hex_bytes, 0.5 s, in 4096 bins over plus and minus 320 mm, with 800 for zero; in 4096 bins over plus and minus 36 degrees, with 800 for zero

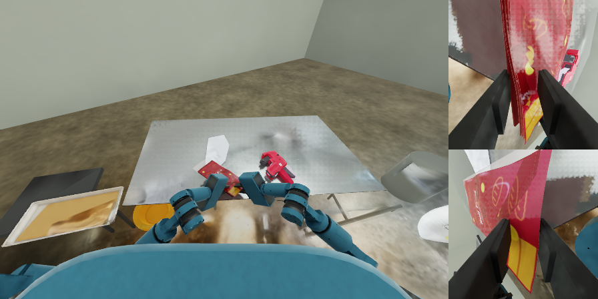R 76 625 381, -54 70 46, 53 71 -46, 23. L 11 626 377, 46 71 54, 44 -71 55, 24. Base. Head 0 45. Camera 709, 1 70 71, 100 -1 0

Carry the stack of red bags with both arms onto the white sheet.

800800800800800800FFF800800800800800800FFF89882F800800800
